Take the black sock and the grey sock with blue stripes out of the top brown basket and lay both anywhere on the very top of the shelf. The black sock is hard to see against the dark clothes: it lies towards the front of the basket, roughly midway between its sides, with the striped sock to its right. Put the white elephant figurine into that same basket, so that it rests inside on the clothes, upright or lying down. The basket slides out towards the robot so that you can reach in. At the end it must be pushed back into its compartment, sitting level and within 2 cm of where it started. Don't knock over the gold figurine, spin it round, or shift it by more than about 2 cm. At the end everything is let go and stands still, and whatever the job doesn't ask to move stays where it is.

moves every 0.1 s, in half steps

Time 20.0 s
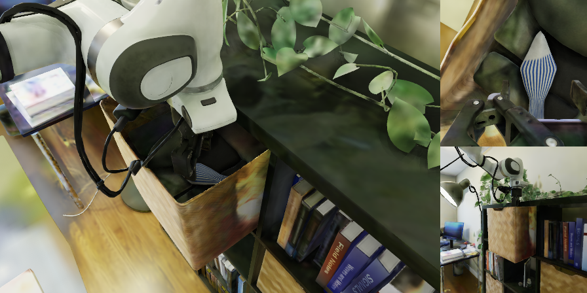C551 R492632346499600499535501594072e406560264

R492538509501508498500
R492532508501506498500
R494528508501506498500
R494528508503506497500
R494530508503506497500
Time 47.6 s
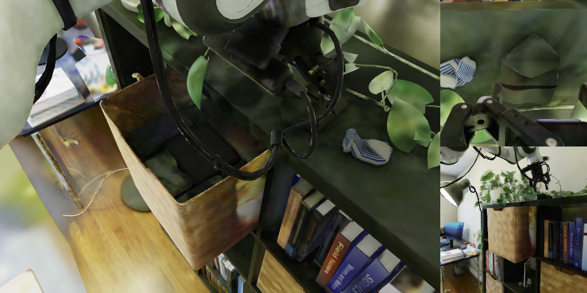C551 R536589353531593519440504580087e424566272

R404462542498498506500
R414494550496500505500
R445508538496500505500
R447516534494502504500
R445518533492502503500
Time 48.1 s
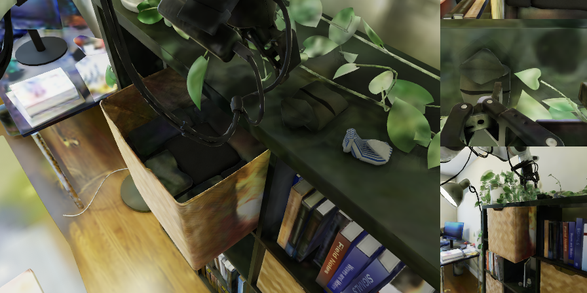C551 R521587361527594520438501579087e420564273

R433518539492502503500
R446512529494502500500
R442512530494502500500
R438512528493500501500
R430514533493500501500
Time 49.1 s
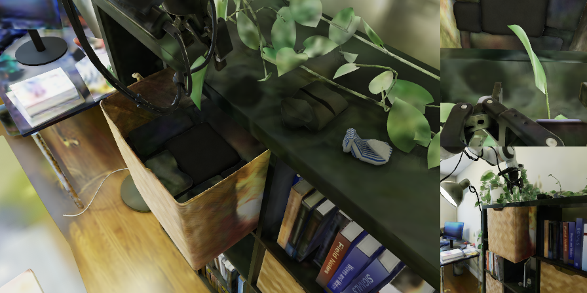C551 R495593378519597516435500576087e415564275

R448512530494502500500
R446514531494502500500
R435516540493500501500
R452512532494502500500
R452512536494502500500
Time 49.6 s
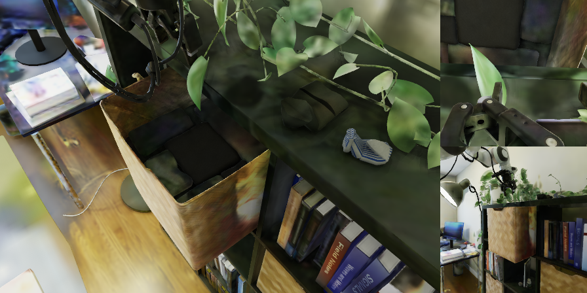C551 R483595385516598515434500575087e413564277

R450516542494502500500
R442518549493500501500
R456514542
R455514544496502500500
R454512548496502500500
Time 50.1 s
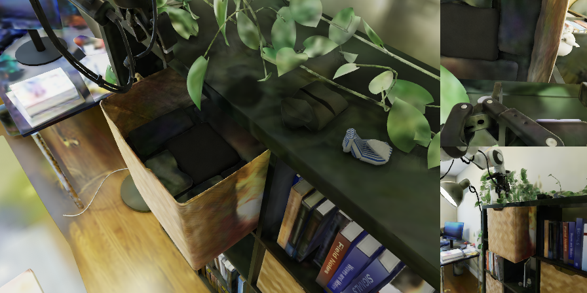C551 R471598391514598512433500574087e412564279

R444512555495502502500
R458508547
R457512551
R456518553496502498500
R447524558
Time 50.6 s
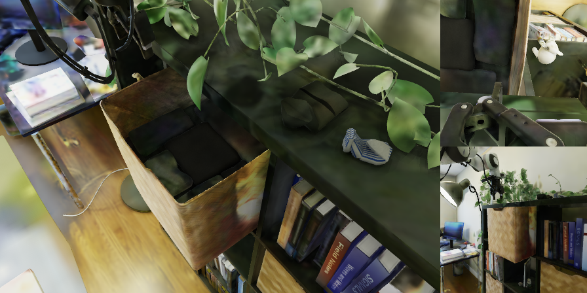C551 R459602399511599511432499574087e412566283

R463520547
R465528548497506497500
R466538551499510493500
R459548556499512491500
R470540550501510492500
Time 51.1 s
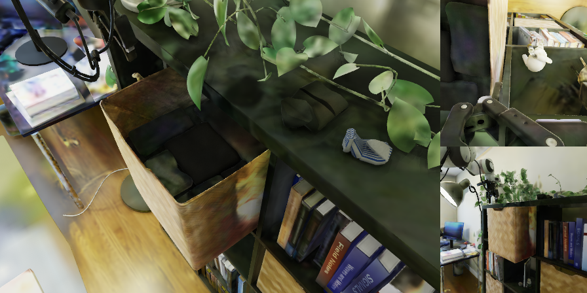C551 R449608406512599508435501576087e411567287

R473552547503512488500
R482562542504514484500
R480576542505518483500
R486562533504514484500
R490568528505516483500
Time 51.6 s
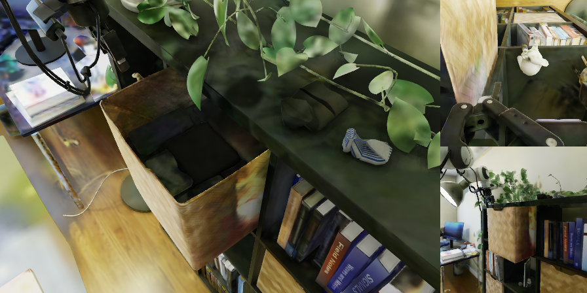C551 R443620412518598508441504580087e410568289

R498574525507518479500
R501586524508520475500
R501568518506516481500
R503570519507518479500
R507572520508520477500
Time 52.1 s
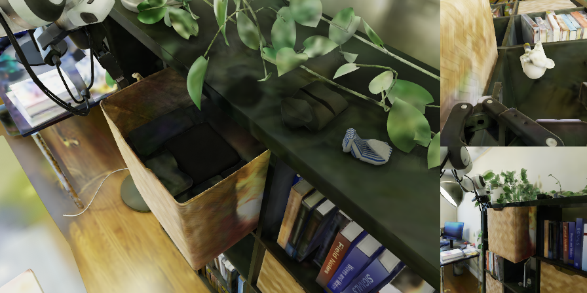C551 R442634414529595508450508587087e408568290

R511584524508522475500
R508568523507516479500
R517570531509518480500
R527570538509520478500
R533572540510522476500
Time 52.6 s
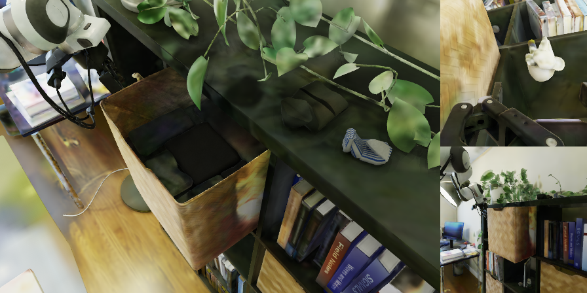C551 R443647416541591506463511592087e408570294

R541574548508522475500
R543568553508520477500
R544556555509516480500
R540540554510514482500
R536528552509510484500
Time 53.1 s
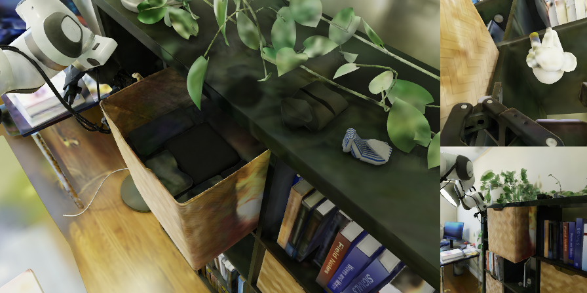C551 R449659420551586503474512596087e409575301

R532518548506508485500
R527512544505506487500
R524510541505506489500
R521508537505506489500
R522508535505506489500
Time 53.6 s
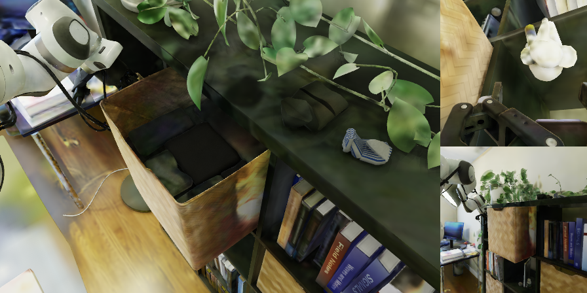C551 R453662424555584503479510597087e410579306

R521508533503506488500
R519508532503506488500
R516504529502504490500
R511502524501502492500
R509498519501502492500
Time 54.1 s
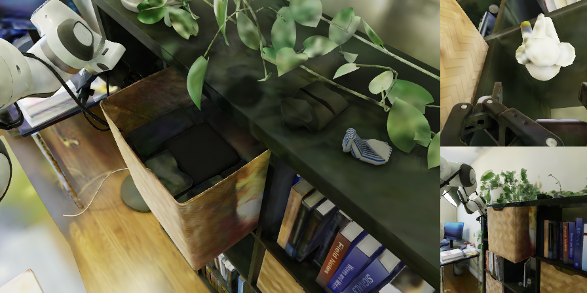C551 R455664426556583503481510598087e410581308

R507496518501502492500
R508494517501502492500
R508494517499500491500
R507498514499500493500
R504500510
